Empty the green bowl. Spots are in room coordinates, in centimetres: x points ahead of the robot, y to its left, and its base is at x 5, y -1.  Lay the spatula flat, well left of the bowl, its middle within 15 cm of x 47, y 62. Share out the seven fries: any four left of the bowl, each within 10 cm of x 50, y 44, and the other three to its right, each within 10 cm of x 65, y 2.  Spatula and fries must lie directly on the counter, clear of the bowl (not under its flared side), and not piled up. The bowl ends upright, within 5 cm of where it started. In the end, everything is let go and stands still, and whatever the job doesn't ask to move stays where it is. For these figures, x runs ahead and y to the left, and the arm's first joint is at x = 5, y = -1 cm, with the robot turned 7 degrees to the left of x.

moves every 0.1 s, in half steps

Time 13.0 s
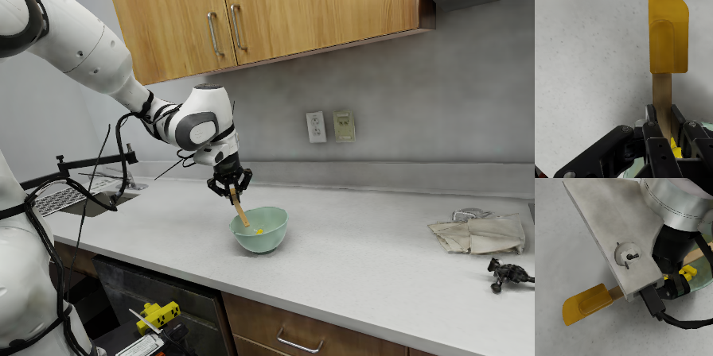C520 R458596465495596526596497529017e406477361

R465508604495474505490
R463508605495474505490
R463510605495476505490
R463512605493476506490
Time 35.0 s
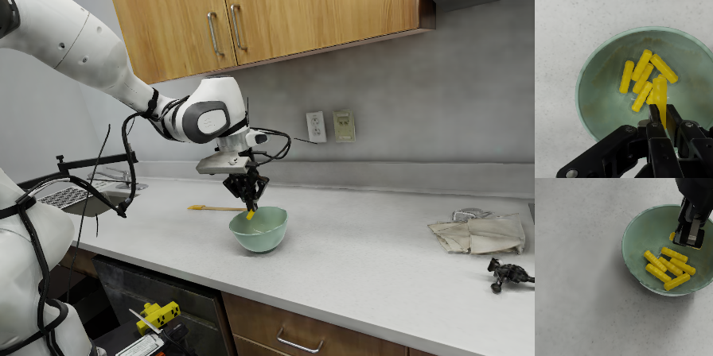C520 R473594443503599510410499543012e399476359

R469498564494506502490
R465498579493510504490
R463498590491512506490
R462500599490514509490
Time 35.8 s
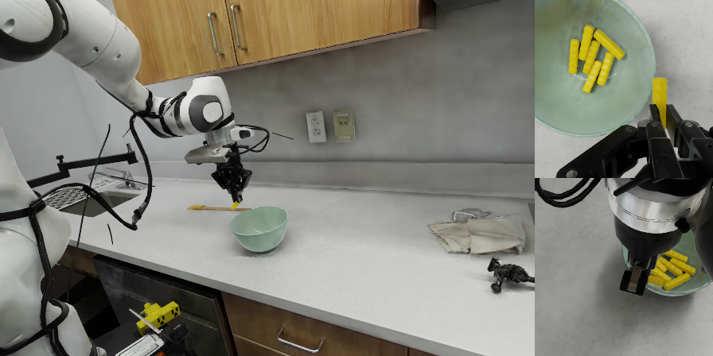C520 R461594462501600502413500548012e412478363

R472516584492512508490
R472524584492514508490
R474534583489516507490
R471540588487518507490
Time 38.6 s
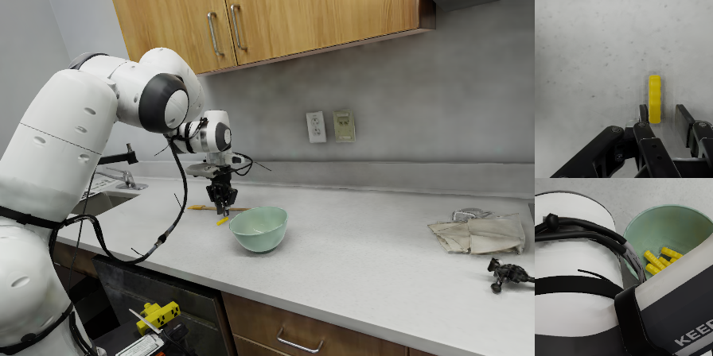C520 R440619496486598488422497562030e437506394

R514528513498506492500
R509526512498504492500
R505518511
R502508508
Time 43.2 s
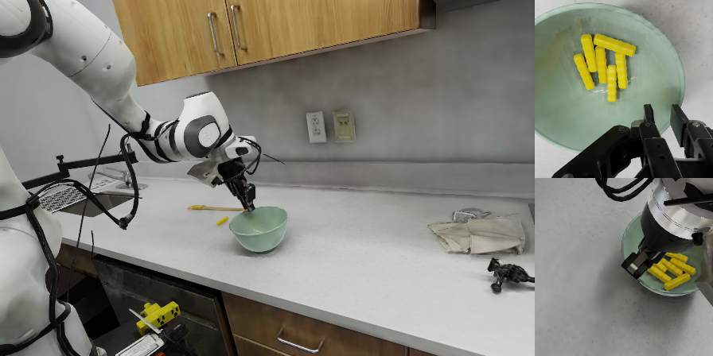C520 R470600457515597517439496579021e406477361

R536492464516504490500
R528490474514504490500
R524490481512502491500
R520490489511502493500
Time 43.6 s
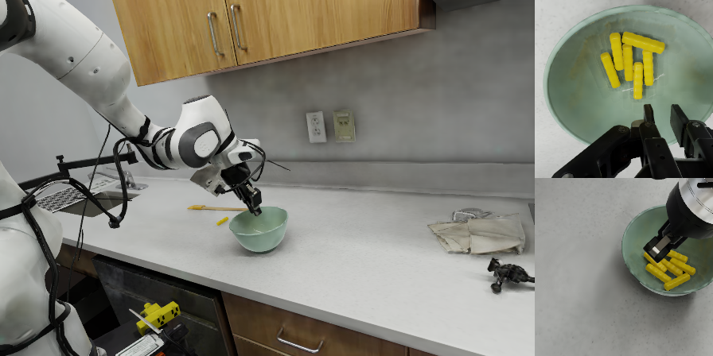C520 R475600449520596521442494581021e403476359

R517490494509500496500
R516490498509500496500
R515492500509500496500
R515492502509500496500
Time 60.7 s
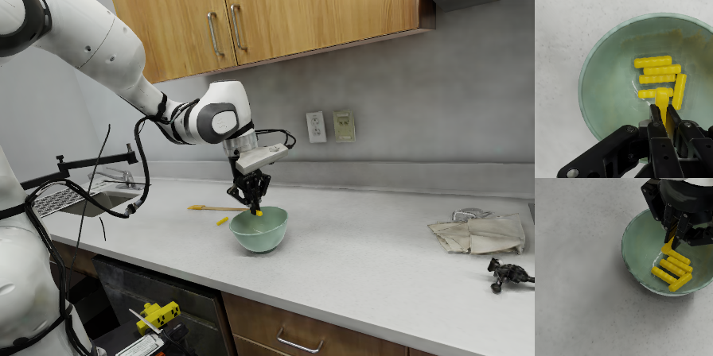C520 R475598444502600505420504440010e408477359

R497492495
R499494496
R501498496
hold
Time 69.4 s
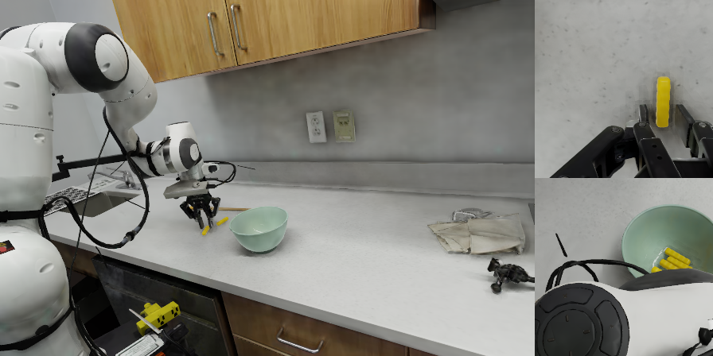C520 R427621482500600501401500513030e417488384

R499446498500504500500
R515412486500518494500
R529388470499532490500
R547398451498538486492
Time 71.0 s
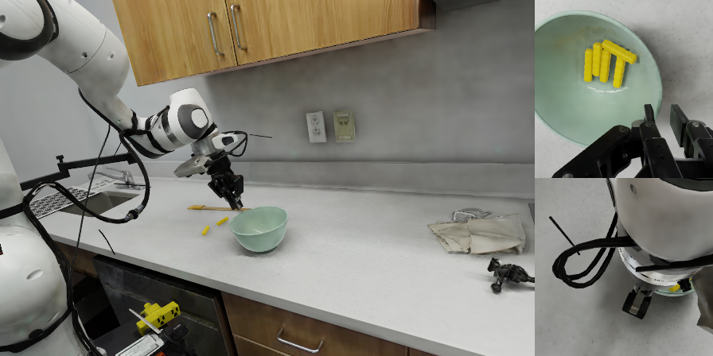C520 R462598456522598497423519561021e406477363

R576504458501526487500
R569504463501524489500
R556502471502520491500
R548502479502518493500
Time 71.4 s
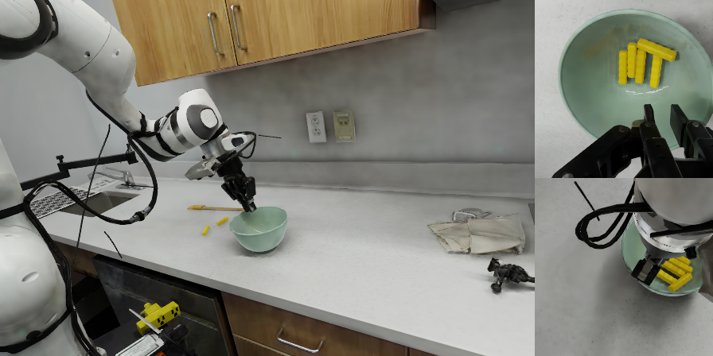C520 R472598450526596494431523569021e407477362

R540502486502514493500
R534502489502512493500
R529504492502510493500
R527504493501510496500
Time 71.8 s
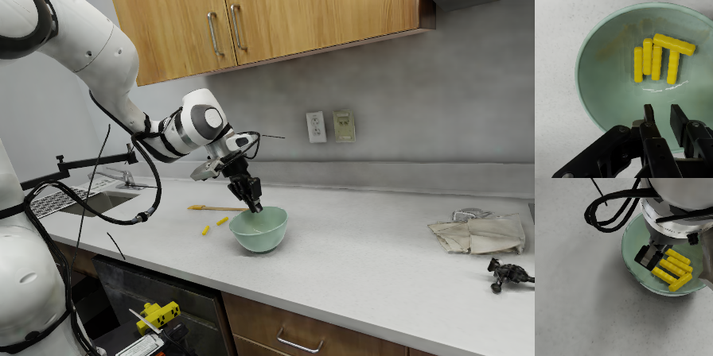C520 R476598447528596493435524573021e408477361

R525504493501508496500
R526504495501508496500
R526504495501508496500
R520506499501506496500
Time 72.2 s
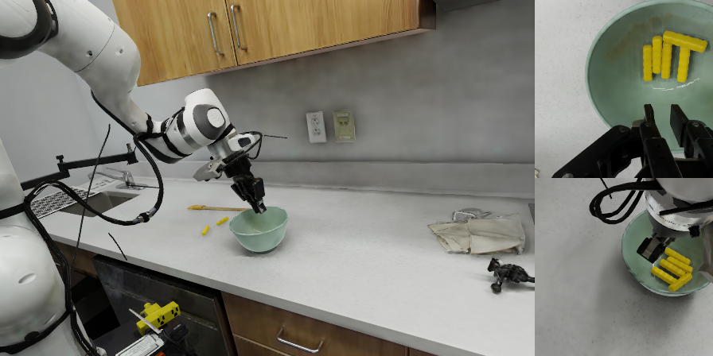C520 R479598446529595492438525574021e408477361

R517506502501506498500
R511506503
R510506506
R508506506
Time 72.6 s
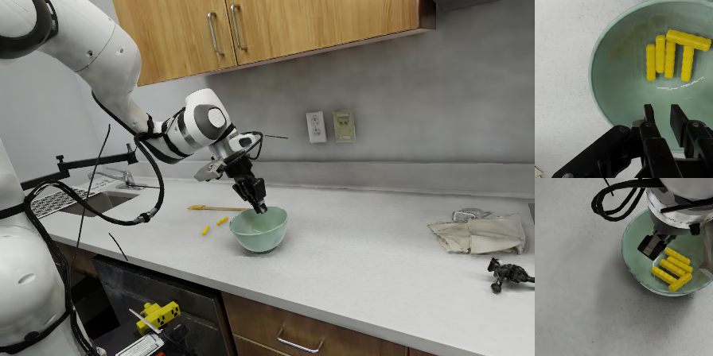C520 R480598445529595492439525575021e408477361

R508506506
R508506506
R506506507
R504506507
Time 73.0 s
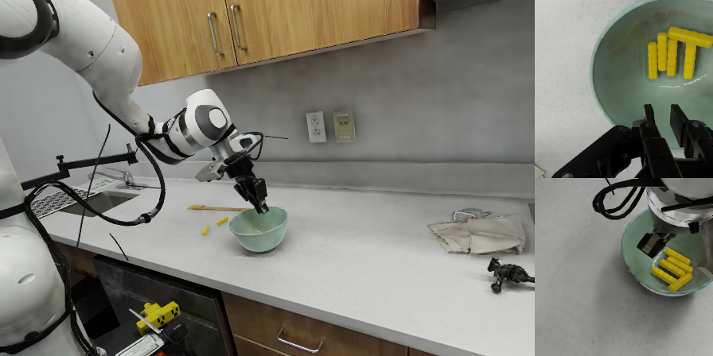C520 R481599445529595492440525576021e409477361

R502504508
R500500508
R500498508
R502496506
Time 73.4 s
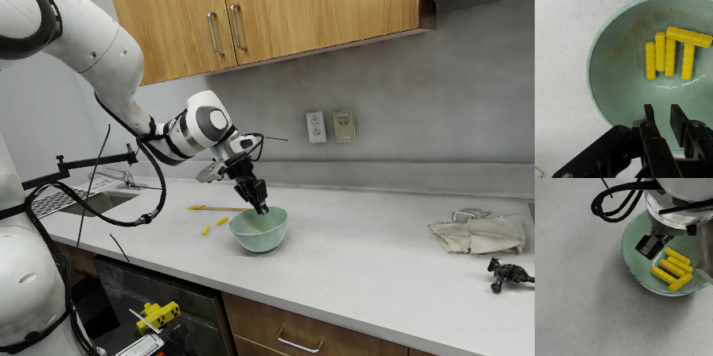C520 R480599446529595492440525576021e409477362

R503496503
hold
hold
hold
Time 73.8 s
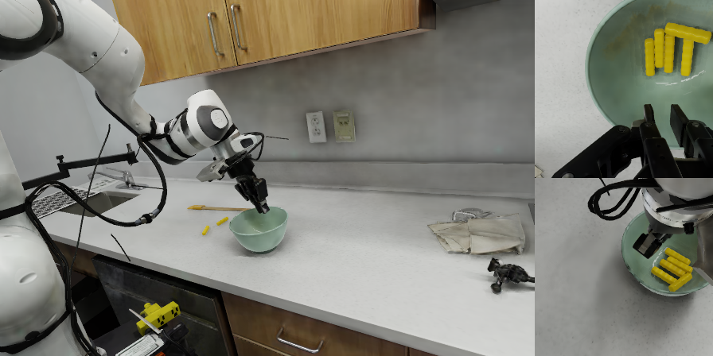C520 R481599446529595493440524576021e409478362

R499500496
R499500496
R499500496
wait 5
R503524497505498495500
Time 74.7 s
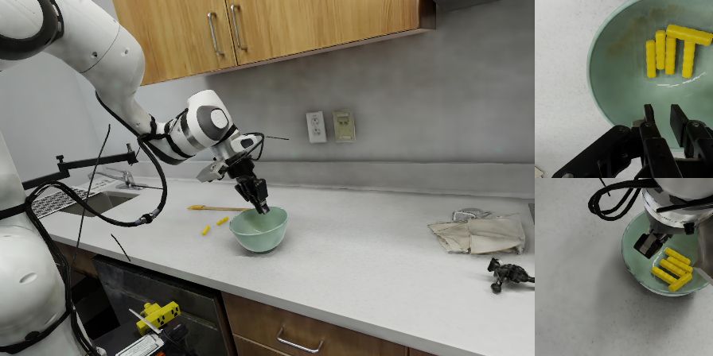C520 R481599446530595492440525576021e410478362

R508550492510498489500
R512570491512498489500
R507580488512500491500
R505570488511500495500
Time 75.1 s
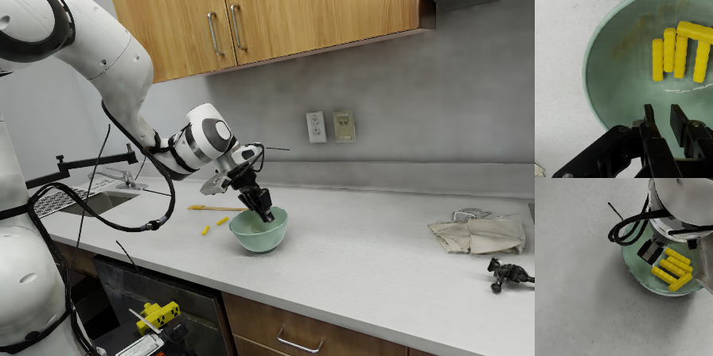C520 R483607445536593495441527576021e413479364

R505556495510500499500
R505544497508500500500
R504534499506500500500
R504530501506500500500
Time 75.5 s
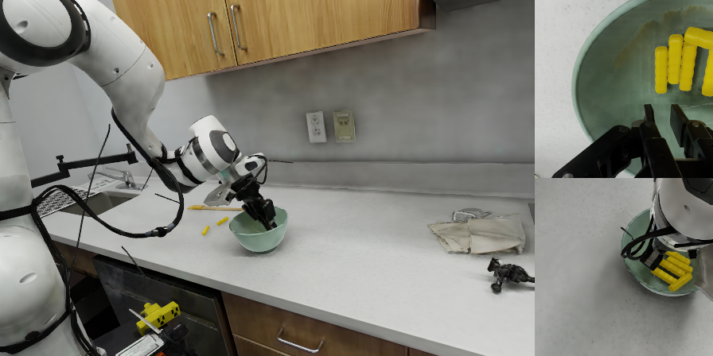C520 R485613444537593495441527576021e416480367

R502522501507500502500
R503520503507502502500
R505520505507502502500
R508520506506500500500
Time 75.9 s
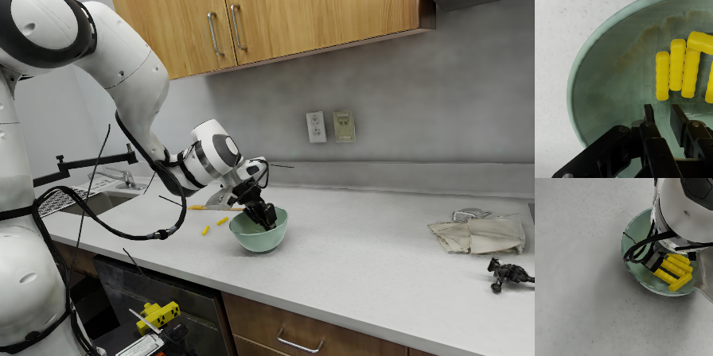C520 R485616443536593495441527576021e417481368

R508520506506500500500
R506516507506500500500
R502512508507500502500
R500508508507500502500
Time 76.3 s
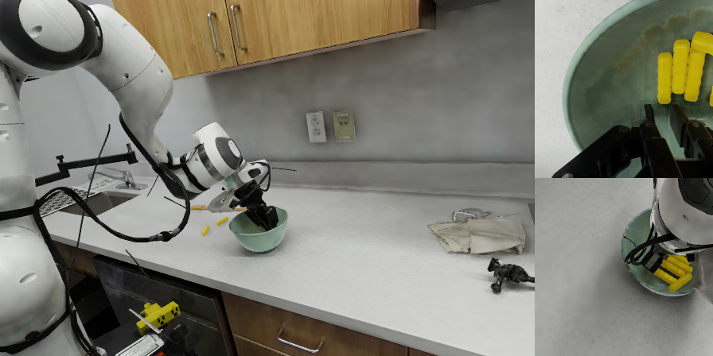C520 R486618443536593495441527576021e419482369

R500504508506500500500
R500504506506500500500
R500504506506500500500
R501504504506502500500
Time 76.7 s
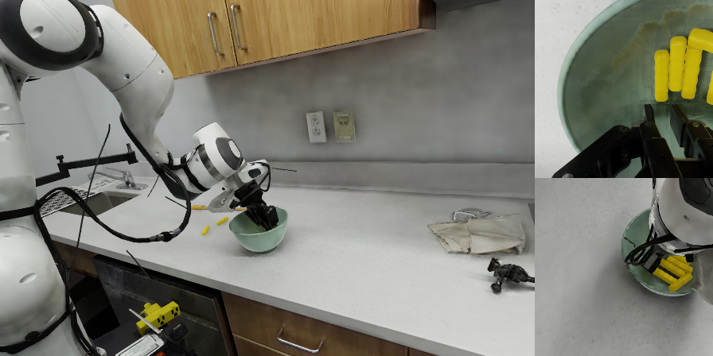C520 R486618444536593496440526576021e419482369

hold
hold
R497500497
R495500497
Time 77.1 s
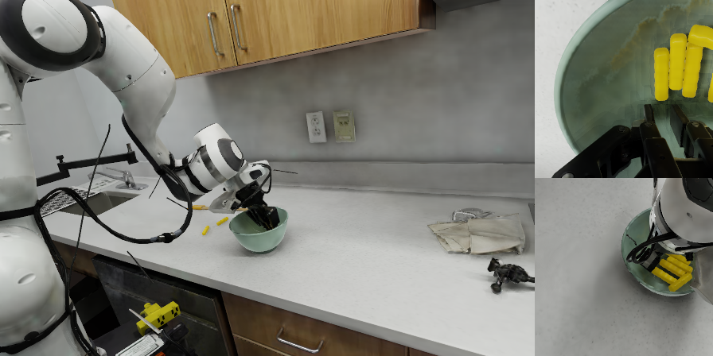C520 R487618444536593498441525577021e420482369

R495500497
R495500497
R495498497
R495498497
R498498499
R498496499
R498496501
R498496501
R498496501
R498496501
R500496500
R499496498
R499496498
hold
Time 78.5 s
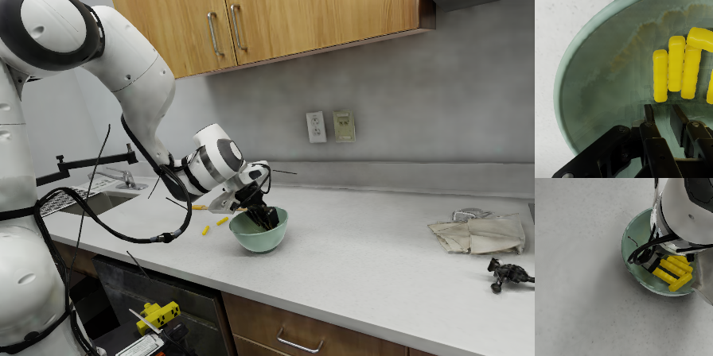C520 R486618444536593498441524577021e420482369

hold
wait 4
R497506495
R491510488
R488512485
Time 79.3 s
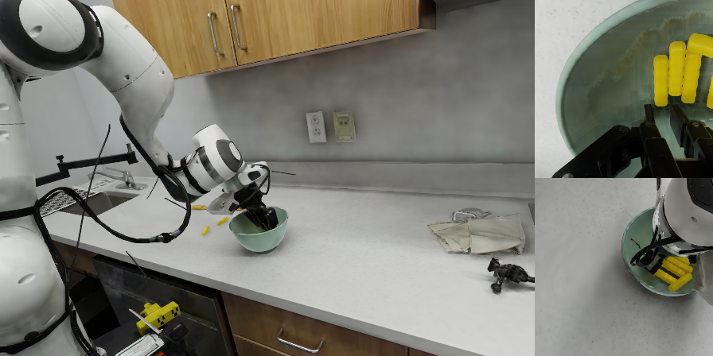C520 R485619443536593498441525577021e419482369

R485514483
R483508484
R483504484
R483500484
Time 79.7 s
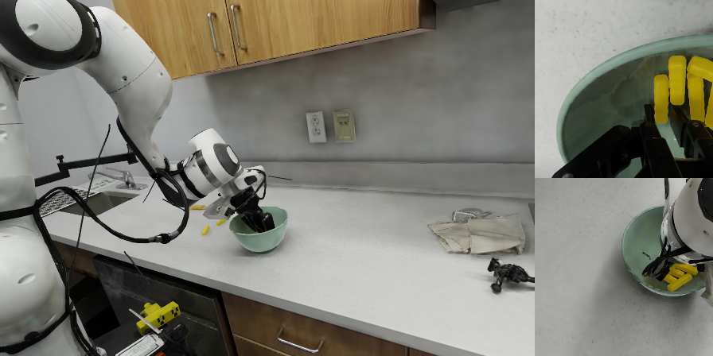C520 R483621441536593497441525577021e419481368

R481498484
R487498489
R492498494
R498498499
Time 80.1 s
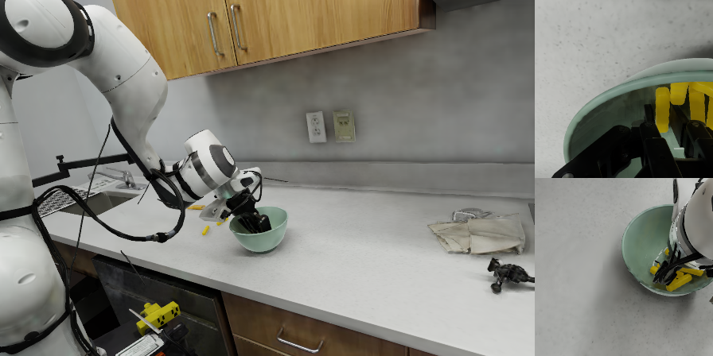C520 R481621439536593497441525577021e417481367

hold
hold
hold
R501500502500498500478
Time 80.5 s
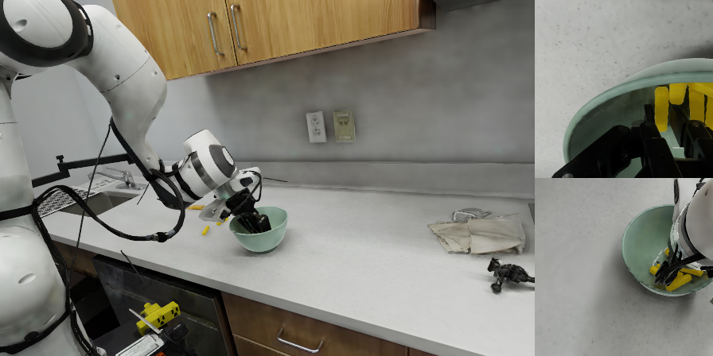C520 R480620439536593498441525577021e417481367

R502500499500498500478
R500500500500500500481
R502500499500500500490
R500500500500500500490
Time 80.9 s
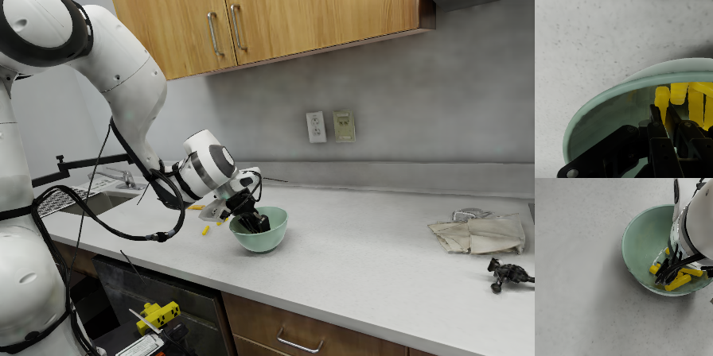C520 R480620439536593498441525577010e417480367

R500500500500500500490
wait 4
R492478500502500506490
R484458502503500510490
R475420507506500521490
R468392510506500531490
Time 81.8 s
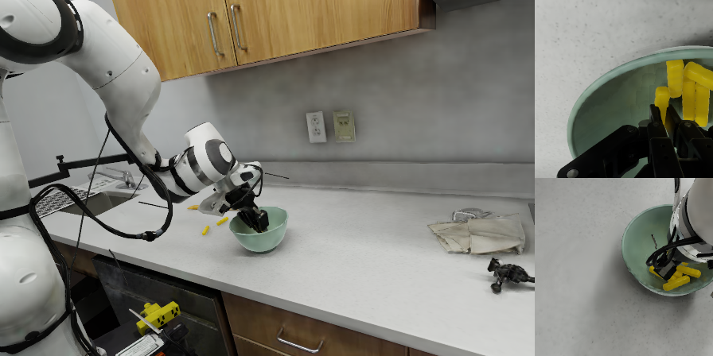C520 R479615441531595500441519579010e413479364

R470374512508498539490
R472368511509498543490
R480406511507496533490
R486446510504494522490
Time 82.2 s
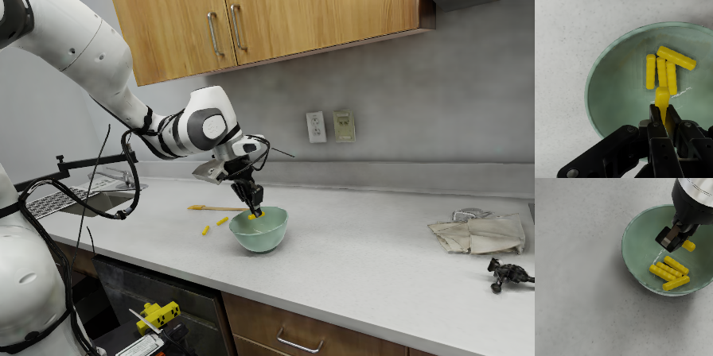C520 R476597442515599505440505580010e404476356

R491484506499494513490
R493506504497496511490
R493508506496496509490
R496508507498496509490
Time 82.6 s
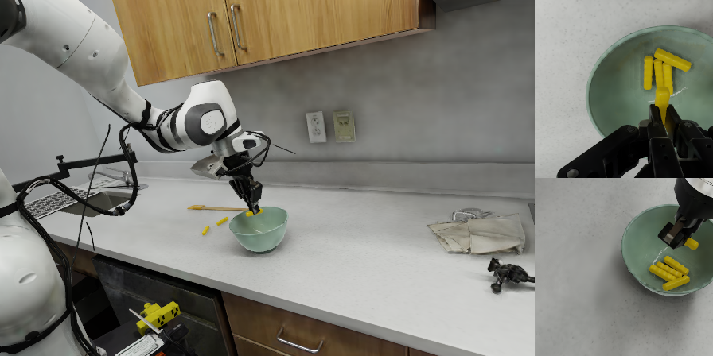C520 R475596441513599505440504580010e403475355

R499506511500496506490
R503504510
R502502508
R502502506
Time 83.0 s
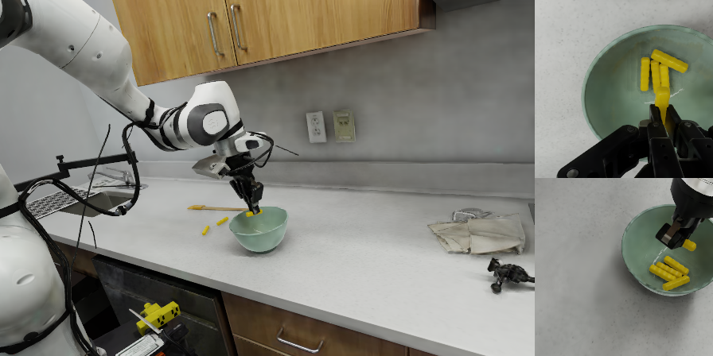C520 R475597442510599505438503579010e404476356

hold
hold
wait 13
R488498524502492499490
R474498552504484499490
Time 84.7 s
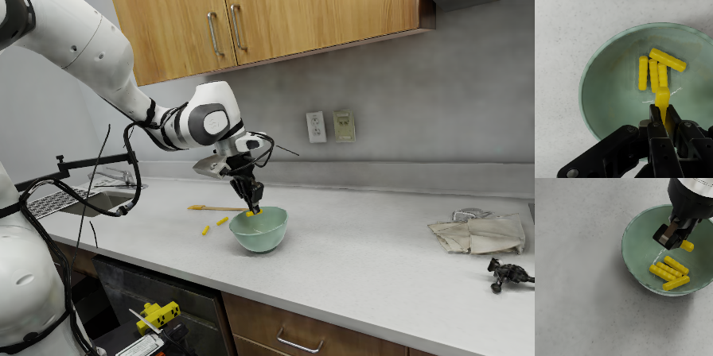C520 R475597444510599505437502578010e405476357

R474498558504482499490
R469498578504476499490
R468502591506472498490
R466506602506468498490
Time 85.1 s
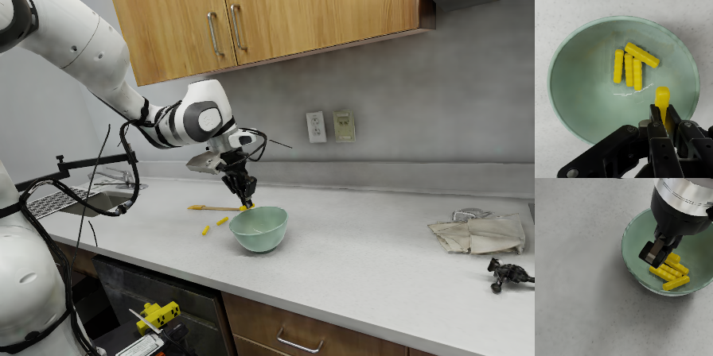C520 R469595452511599508430502571010e405476358

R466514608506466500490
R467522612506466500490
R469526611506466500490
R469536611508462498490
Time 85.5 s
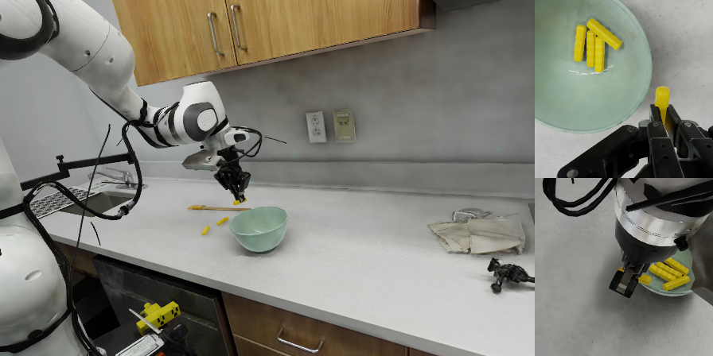C520 R463595465510599512419501559010e407478363

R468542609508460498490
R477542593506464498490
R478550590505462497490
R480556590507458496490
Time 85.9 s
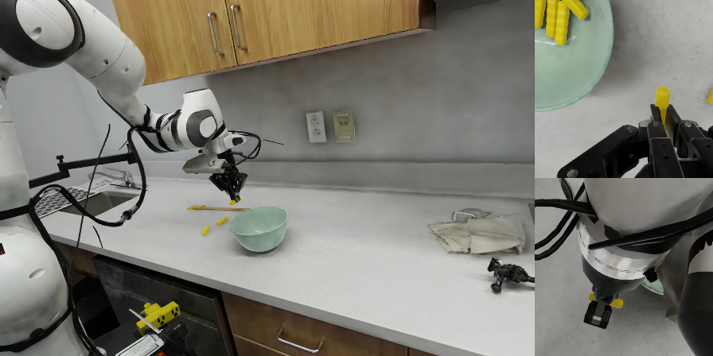C520 R458599475507598516412499547010e411480369

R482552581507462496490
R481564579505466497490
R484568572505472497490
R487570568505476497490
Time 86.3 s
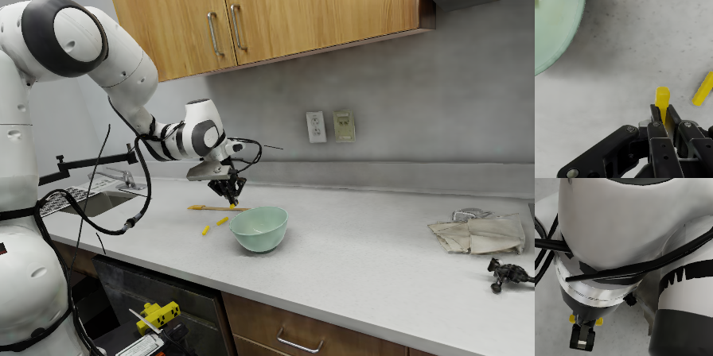C520 R454606484505598520405499531010e416484376

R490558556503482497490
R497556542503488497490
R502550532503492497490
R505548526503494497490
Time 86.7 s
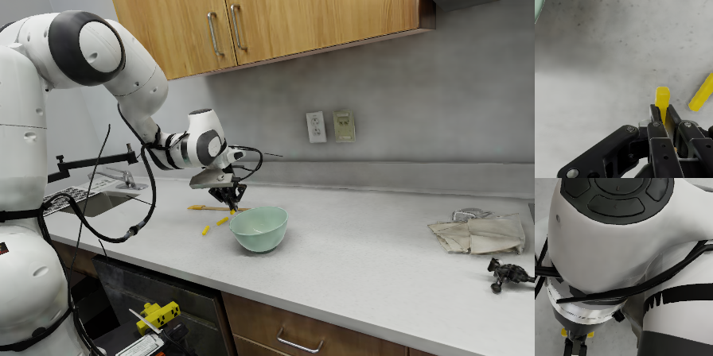C520 R452613488504598521404498527010e419487380

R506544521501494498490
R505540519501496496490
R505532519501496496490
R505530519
